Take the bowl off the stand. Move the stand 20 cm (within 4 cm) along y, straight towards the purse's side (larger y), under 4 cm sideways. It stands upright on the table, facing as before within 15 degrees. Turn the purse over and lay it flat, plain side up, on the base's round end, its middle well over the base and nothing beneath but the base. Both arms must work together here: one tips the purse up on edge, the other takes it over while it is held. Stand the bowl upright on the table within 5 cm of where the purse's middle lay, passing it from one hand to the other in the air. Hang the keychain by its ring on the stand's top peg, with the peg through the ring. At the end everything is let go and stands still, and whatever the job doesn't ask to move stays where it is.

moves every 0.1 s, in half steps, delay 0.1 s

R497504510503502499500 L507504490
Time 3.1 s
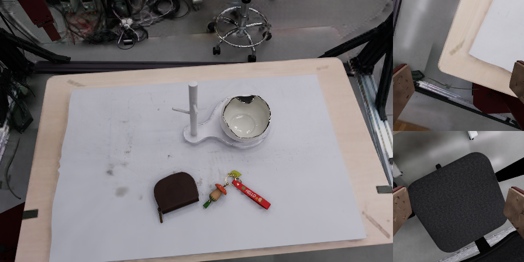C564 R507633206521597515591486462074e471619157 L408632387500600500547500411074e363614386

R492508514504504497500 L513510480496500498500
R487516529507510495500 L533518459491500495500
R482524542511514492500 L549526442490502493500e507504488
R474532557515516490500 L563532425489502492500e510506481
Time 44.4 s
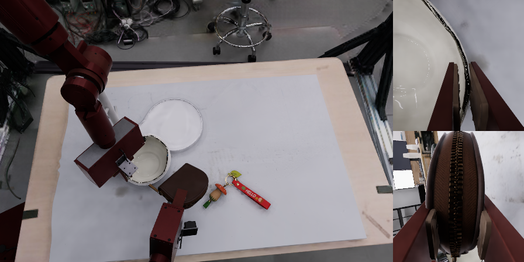C564 R492658286524541588489591461018e447630156 L457669300507597479439487422006e424538344

L502500501500500500494
L500500500500500500494
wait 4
L500494500
L500488500
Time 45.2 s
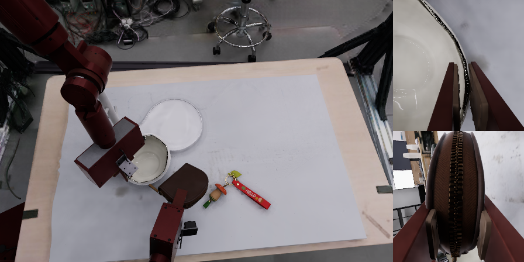C564 R492658286524541588489591461018e447630156 L457669300507597479439487422006e424538344

L502486501
L502486501
L500492500
hold
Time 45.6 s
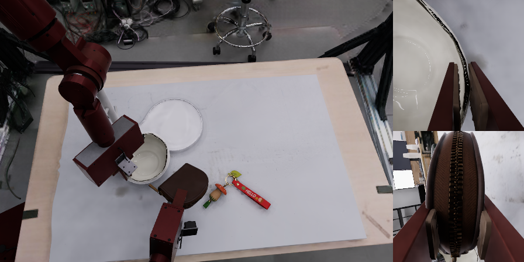C564 R492658286524541588489591461018e447630156 L457667300507598479439488422006e423536344

hold
hold
hold
L495496493
L491492484
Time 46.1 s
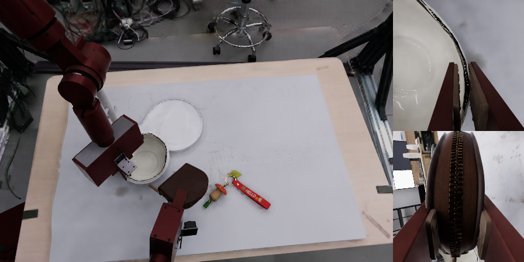C564 R492658286524541588489591461018e447630156 L456667300507598479439487422006e423535343

L485490476
L480490474
L473490474500508500494
L468490476498514499494
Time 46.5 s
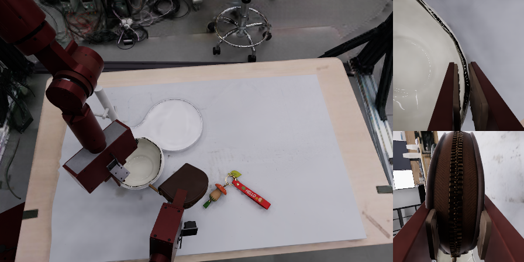C564 R492658286524541588489591461018e447630156 L452665294506598479438487423006e423533340

L460492481498522499494
L454492484500528500494
L449492484500530500494
Re488502505 L447492485500532500494
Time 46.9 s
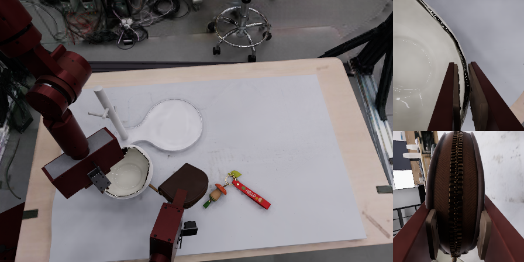C564 R492658286524541588489591461018e447630156 L442663291502597477424487436006e422530340

Re488504505 L447492485500532500494
L447492485500532500494
R497500514 L447492485500532500494
R494502528 L446492487500532500494
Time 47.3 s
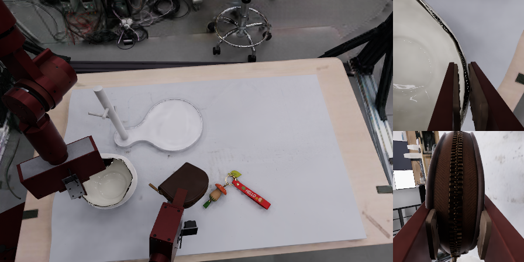C564 R492658287524541588489591461018e446630159 L431661287496597478411487456006e422528338

R486504560500496500490 L444492486500532500494
R482504585 L447492485500532500494
R479502600501496498490e483506600 L458494489498526499494
R474504604500494500490 L468496492498518499494
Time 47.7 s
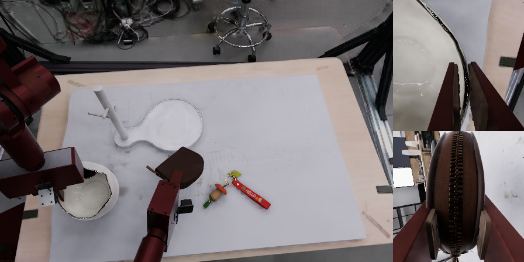C564 R488660303522541589490591460018e446631172 L420660285492597478404487477006e421526336

R473504606 L485498494500510500494
R475504607502494501490 L496498498
R475504602503494499490
R477502599501496498490e482478597
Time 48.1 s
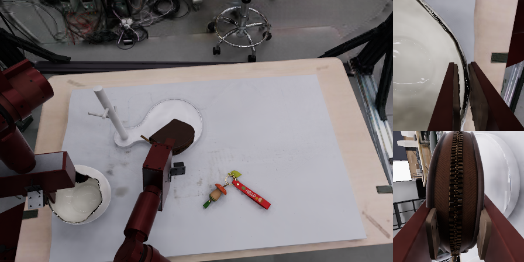C564 R483662324518541589491591460018e445629191 L418659284490597479403486482006e421526335

R480500571e473480576 Le502508513
R484498546501498503490 Le501508514
R493498521
R497498505
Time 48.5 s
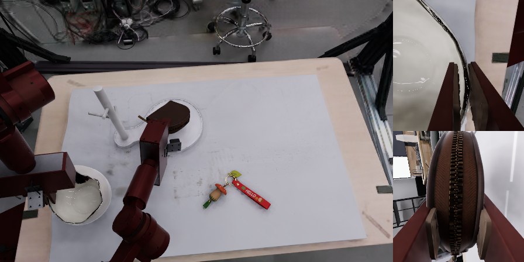C564 R481663335517542589492591459018e444626202 L417659284490597479402487483006e421527336

hold
hold
R497500501
R496500503
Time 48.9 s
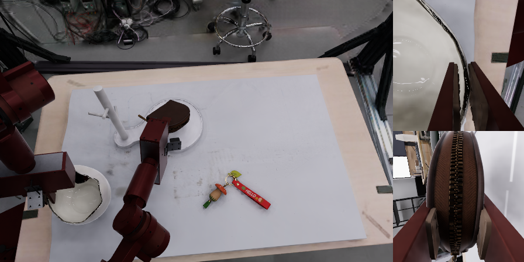C564 R481662335517542589493591459018e444626202 L418659284491597479403487482006e421527336

hold
hold
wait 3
R502508505
R502516513
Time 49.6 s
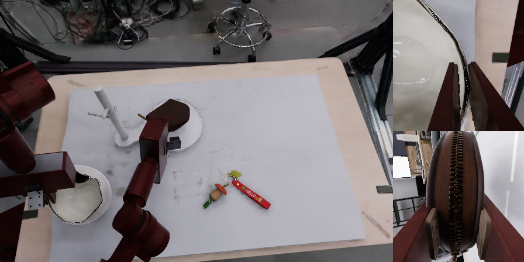C564 R481663335517541589493591459018e445625204 L418659284491597479403487482006e421527336

R502524522
R504530527501500503490
R506524519
R505516512e488492523
